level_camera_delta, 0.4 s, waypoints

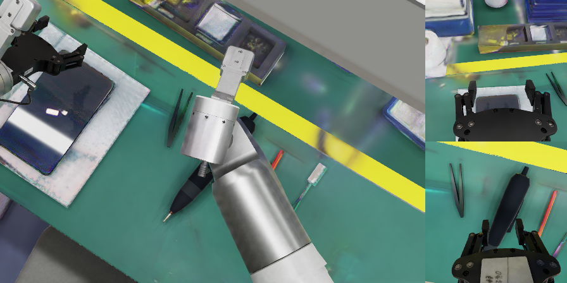R 10 1097 253, 6 97 22, 96 1 -28, 37. L -237 1004 389, 48 60 64, 80 -1 -60, 70. Camera 1207, 0 98 22, 100 0 0

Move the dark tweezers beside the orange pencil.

R421561545475503506499
